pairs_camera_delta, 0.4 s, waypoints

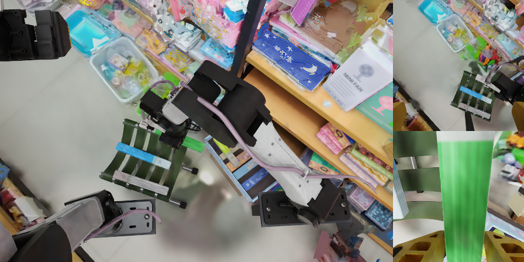R -65 17 913, -5 27 96, 40 -88 27, 32. L -266 -144 437, -4 -25 97, 100 -6 3, 93. Camera 704, 0 -28 -96

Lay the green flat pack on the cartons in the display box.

R: position x=+146 y=+33 z=-16 rotation rx=+0.5 ry=+4.0 rz=+14.2 grip=-5 | L: position x=+0 y=+0 z=+0 rotation rx=+0.1 ry=+0.0 rz=+0.0 grip=+1
